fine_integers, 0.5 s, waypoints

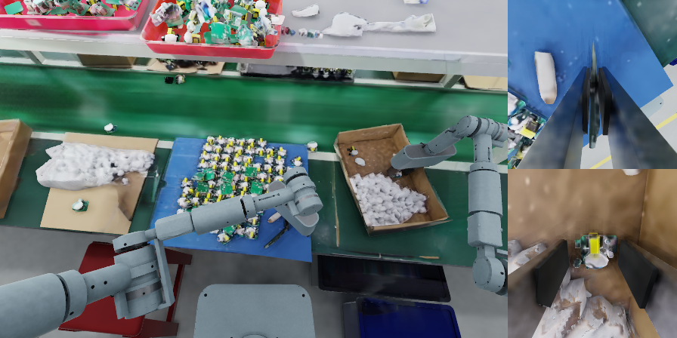R 635 -528 25, 9 1 -100, 12 -99 0, 52. L 431 -112 45, -7 -8 -99, -74 -67 10, 8. Base. Head 0 62. Camera 220 -2 815, 47 0 -88, 0 -100 0
63458,-52815,2524,-31258,-1810,-1498,5250,43141,-11204,4523,27786,-12370,-479,795,0,0,0,14,10805

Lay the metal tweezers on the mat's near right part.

63466,-52812,2532,-31259,-1805,-1490,5218,43350,-11185,3056,27805,-12388,-439,3126,0,0,0,4,10800
